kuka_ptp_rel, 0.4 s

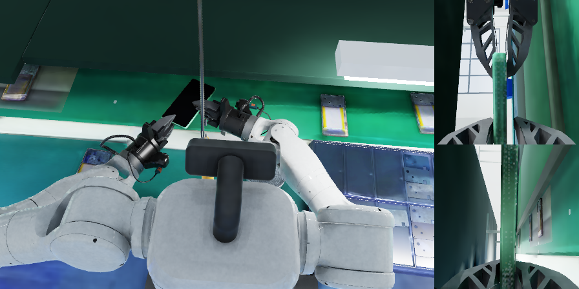R joints -67 -72 50 -80 116 32 4, 481 117 151, 40 92 0, 0 0 -100, 8. L joints 98 -22 -53 -111 39 6 29, 433 177 149, 87 -50 0, 0 0 -100, 13. Camera -246 -12 1044, 56 5 -83, 10 -100 0

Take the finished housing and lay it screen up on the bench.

R: PTP_REL {A1 0.11, A2 -0.04, A3 -0.05, A4 0.13, A5 0.02, A6 0.01, A7 0.07}
R: GRIP(0.0)
L: PTP_REL {A1 -0.05, A2 0.02, A3 0.07, A4 0.21, A5 0.22, A6 0.00, A7 -0.09}
L: GRIP(30.2)
